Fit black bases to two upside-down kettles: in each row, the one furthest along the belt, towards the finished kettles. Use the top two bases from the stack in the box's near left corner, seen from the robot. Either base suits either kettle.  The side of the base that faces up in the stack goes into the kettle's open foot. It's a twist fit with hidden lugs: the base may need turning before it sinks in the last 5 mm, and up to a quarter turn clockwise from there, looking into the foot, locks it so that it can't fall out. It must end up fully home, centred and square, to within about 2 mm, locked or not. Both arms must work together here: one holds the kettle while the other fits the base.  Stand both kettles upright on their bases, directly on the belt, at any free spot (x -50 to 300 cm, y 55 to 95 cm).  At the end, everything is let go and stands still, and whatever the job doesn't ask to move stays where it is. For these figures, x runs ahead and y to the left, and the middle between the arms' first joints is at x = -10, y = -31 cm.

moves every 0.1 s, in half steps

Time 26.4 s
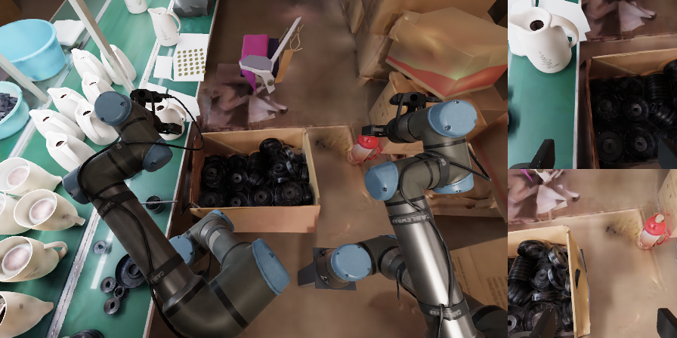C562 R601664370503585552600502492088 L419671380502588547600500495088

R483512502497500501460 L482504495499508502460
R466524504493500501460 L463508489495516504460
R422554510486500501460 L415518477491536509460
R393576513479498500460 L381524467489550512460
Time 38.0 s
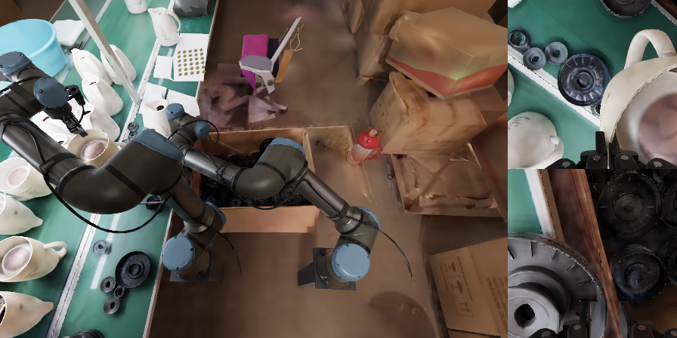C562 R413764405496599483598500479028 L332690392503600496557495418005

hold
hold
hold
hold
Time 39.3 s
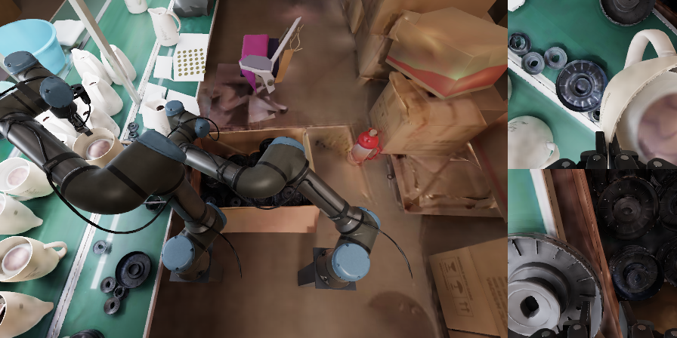C562 R415759406495599485598502481028 L338691394504600496562494421005

R572438530537478520500 L612506540501474498496
R596446536551470528500 L614508541501472498496
R622452539562462532500 L619508542501472498496
R623452542564462533500 L619508542500474500496
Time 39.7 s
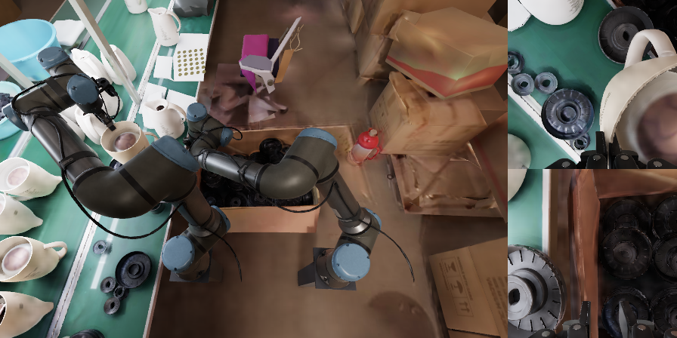C562 R432749412479597514598521503028 L359693402506600497574494433005

R626456541566462534500 L620508543500474500496
R624458540566460534500 L620508543501472498496
R609460539566460534500 L619508540501474498496
R597462535564460533500 L619510540501474498496
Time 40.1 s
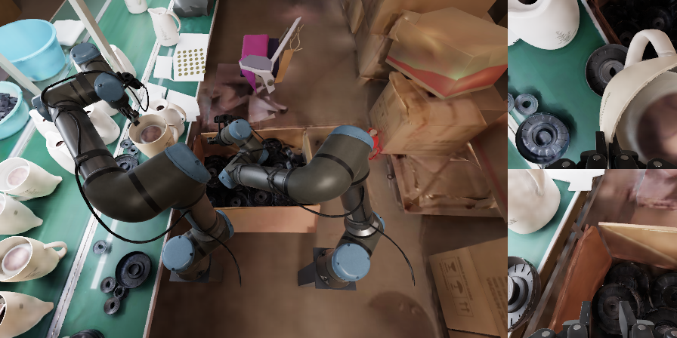C562 R453742419453577543587532538028 L380695409507600498584493446005

R579466531564462533500 L622512535500480500496
R571466529564462533500 L622514532500484500496
R564474528566460534500 L623516526500492500496
R565474526564460533500 L621518525500494500496
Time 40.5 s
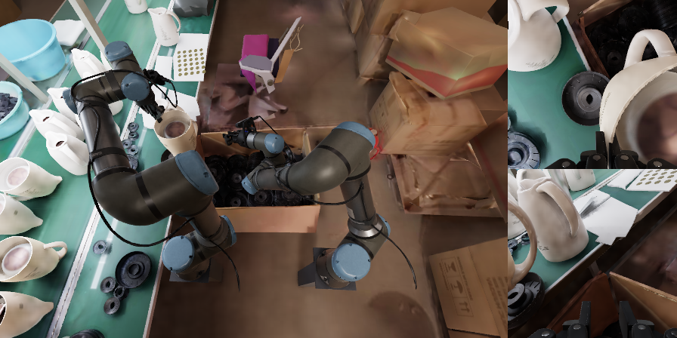C562 R465734425427543553567527570028 L401698415507600498588493454005

R565476526564460533500 L625518522500494500496
R565474526564462533500 L625518522502494501496
R547478528557466529500 L618516521502494501496
R530482525547472523500 L612518520500494500496
